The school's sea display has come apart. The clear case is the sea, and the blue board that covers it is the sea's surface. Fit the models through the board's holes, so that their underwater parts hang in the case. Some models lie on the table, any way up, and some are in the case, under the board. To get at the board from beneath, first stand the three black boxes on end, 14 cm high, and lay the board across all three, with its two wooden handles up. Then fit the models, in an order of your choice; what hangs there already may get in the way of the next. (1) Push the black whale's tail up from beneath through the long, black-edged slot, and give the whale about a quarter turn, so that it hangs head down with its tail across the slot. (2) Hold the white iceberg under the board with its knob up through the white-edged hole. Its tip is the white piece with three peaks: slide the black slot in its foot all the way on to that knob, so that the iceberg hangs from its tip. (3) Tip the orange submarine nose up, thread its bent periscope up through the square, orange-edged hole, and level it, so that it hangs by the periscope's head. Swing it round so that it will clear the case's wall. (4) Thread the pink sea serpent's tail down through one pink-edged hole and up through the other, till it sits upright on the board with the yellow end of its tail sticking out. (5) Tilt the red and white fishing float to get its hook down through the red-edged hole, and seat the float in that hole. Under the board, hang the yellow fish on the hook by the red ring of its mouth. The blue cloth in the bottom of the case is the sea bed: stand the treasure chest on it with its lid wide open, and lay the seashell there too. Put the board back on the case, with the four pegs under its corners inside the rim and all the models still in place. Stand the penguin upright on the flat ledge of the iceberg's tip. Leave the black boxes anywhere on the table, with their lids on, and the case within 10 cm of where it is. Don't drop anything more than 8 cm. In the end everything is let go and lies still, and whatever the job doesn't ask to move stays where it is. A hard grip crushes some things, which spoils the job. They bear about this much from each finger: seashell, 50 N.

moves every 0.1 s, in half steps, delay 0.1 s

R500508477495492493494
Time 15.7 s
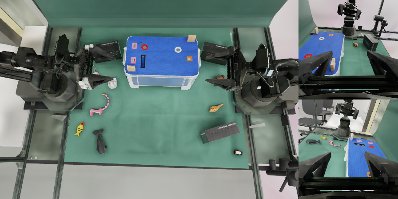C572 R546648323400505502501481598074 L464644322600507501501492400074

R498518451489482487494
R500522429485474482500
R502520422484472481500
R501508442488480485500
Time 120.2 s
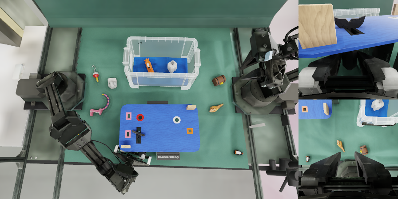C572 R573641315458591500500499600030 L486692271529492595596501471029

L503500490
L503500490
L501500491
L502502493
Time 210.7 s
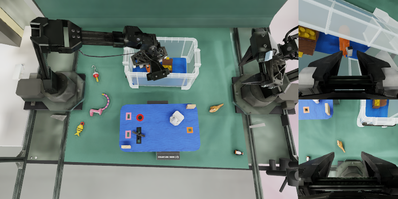C572 R573641315458591500500500600059 L493695351490599509407494464029

hold
hold
L500498500499500498471
L500498500499500498471
L500500500500500500485
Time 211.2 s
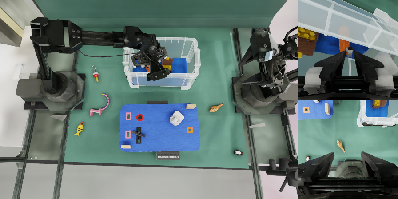C572 R573641315458591500500500600059 L493695351491599509407494464008

L500498500500500500493
L498498501500500500493
L500498500500500500493
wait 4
R480490497500506500483 L501476502
R458480492503512501483 L501454502
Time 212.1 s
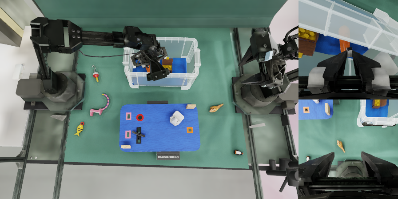C572 R572641315458591500501500600052 L492695351489599509407493463008

R437470481502518506491 L504436500
R428466474503518507500 L509426501502502493493
R427464472504516509500 L510426503502502493493
R428466470502516512500 L510428503502502493493
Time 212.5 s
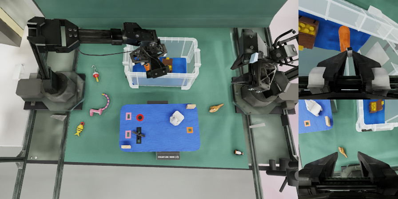C572 R561638311458590508512497599043 L491687350488599509407492463008

R429466465501516513500 L510428503502502495493
R427468462501516513500 L508430503
R430470456501516515500 L509428501502500493493
R432470451502516516500 L509426501502500493493
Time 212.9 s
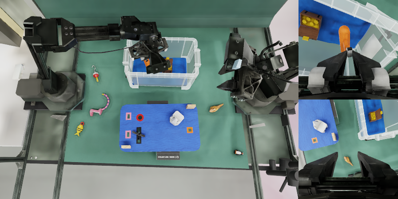C572 R548635304454588514523497597043 L491677351488599509408492463008

R436472450500514517500 L508426499500502494493
R439474448498512518500 L516418492495498487493
R444474449498512518500 L523410482491492482493
R463476465499508513500 L520430486494494483493
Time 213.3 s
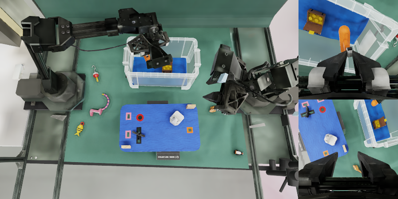C572 R537634295450584519532498595043 L493667349491599505408494461008

R481480484499504509500 L524430480490490480493
R493480498498502507500 L530426471486486475493
R498480501498500507500 L528428472487486477493
R501480502498500507500 L532434462485484473493
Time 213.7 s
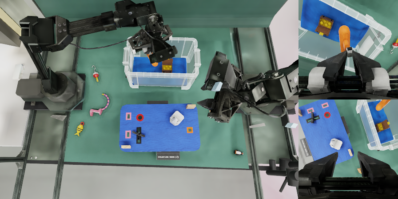C572 R535634292449583520532498595043 L497657345500600498411499455008

R501482502498500507500 L538438449483480472493
R501482502498500507500 L531448458487486477493
R503482503 L534452450487486477493
R503486501 L540454442484480474493
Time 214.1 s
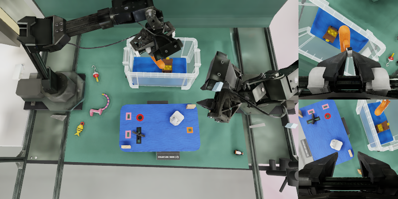C572 R535632292447582519532499595043 L503651336513599489418504443008

R501490502 L533458453487484477493
R501494502 L532460445485484478493
L536458437481478477493
L527464449485484482493
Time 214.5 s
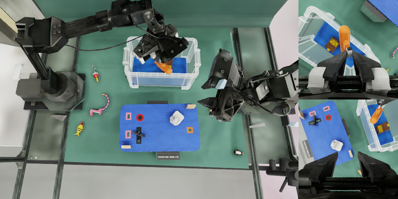C572 R535631293446582519532499595043 L508648327524595481426505433008

L526464441483484483493
L529464435478478483493
L523468448482482486493
L521468443480484486493
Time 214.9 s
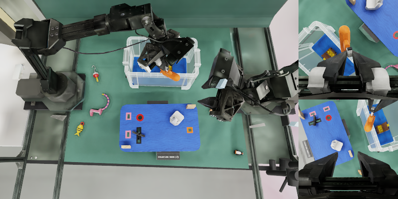C572 R535631293446582519532499595043 L512645319532592475434503425008

L523468437476480488493
L517472450482484488493
L513470450483486489493
L512468453481486490493
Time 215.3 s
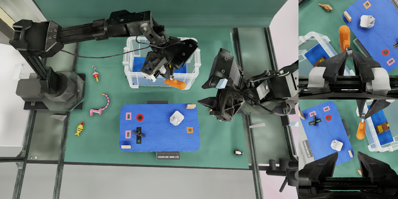C572 R535631293446582519532499595043 L515642310538587469443496418008

L512468454481486490493
L510472464486490491493
L506476470486492492493
L505476474487492494493
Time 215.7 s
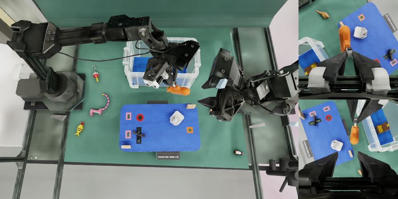C572 R535631293446582519532499595043 L517640304542583464449489415008

L506476476489492494493
L504476477491494493493
L504476477492496495493
L503476480492494495493
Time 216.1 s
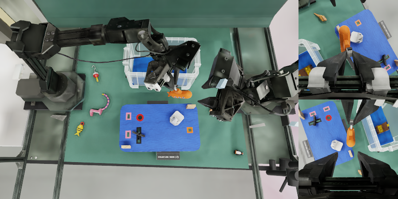C572 R535631293446582519532499595043 L517639301544581462452485413008

L505474479491494493493
L504478483495496491493
L500480489497498493493
L499482492
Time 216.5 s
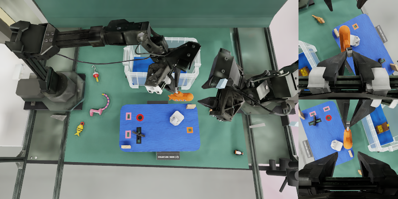C572 R535631293446582519532499595043 L518638299546579460455483413008

L500482496
L500484496
L500482496
L501486497
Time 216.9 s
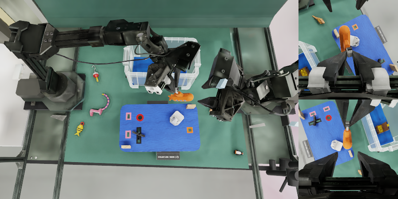C572 R535631293446582519532499595043 L518637298547579460455483413008

L499490498
L501492497
L502496499
hold
